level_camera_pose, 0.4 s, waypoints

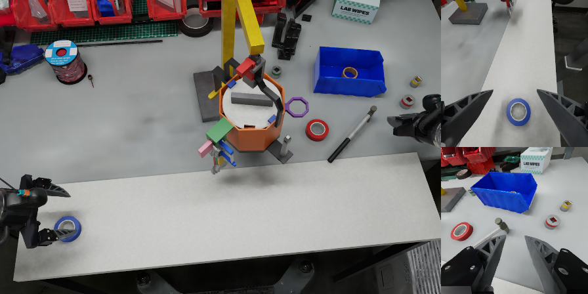R 438 826 488, -30 71 64, 95 16 26, 31. L -329 818 237, 55 81 20, 29 4 -96, 76. Camera 899, 0 90 44, 100 0 0
R609707372470571564595516526031 L418705309555581520529504404076

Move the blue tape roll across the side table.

R615707373475573564597515522032 L414708308551584517528503404076
